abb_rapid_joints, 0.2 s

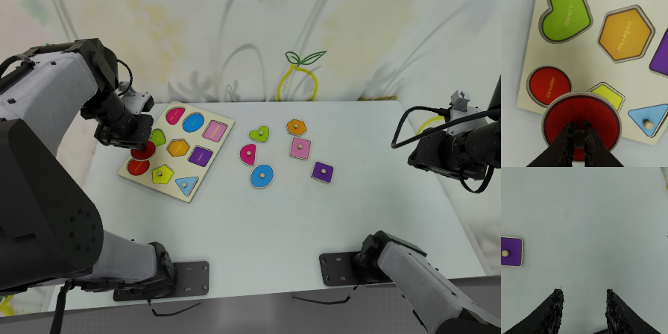R joints -29 55 60 -73 -2 -7, 179 -318 183, 34 -14 -93, -38 -93 0, 33. L joints 12 89 70 -64 1 19, 289 285 110, 12 0 -99, -13 -99 -2, 10. Camera -29 58 578, 47 -6 -88, -6 -100 4
T_ROB_R: MoveAbsJ [-28.7,55.4,60.2,-73.0,-2.4,-6.7], vmax, fine, tool0;
T_ROB_R: g_MoveTo 33.2;
T_ROB_L: MoveAbsJ [11.6,89.0,69.6,-63.7,1.4,18.7], vmax, fine, tool0;
T_ROB_L: g_MoveTo 9.7;

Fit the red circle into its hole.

T_ROB_R: g_MoveTo 34.3;
T_ROB_L: MoveAbsJ [17.5,94.4,70.4,-61.6,2.6,27.3], vmax, fine, tool0;
T_ROB_L: g_MoveTo 0.0;
